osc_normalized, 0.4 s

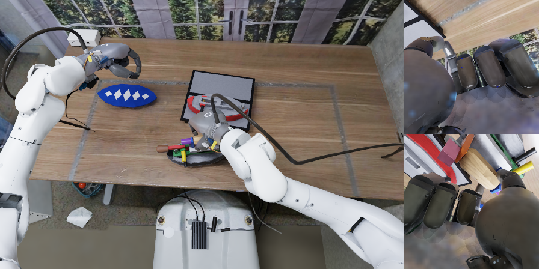R 425 15 165, -2 5 -100, -99 -10 1, 25, tips -66 -147 226, -65 -183 227, -31 -144 132, -12 -150 119, 3 -158 114. L 644 208 231, 2 -34 -94, 100 8 0, 0, tips -58 160 214, -58 166 215, -29 146 128, -12 151 120, 5 160 111. Camera 121 -9 855, 42 1 -91, 0 -100 -2

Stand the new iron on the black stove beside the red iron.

[0.003, -0.001, 0.011, 0.000, 0.000, 0.000, 1.00, 0.000, 0.000, 0.000, 0.000, 0.000, 0.000, 0.000, 0.000, 0.000, 0.000, 0.000, 0.000, 0.000, 0.000, 0.000, 0.000, 0.000, 0.000, 0.000, 0.000, 0.000, 1.00, 0.000, 0.000, 0.000, 0.000, 0.000, 0.000, 0.000, 0.000, 0.000, 0.000, 0.000, 0.000, 0.000, 0.000, 0.000]
